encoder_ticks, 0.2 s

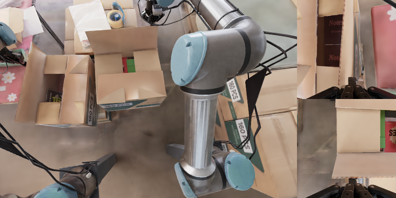R joints 93 -39 57 -104 -90 3, 776 -135 453, -8 0 -100, 0 100 0, 0. L joints 106 -50 85 -120 -103 23, 619 562 414, -3 -24 -97, 10 97 -24, 0. Camera 162 30 1156, 24 -11 -96, -15 -99 8
3102,1609,2696,865,1028,2081,0,3257,1480,3019,687,877,2307,0

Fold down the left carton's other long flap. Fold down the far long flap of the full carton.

3103,1569,2762,836,1027,2082,0,3244,1466,3037,678,875,2294,0
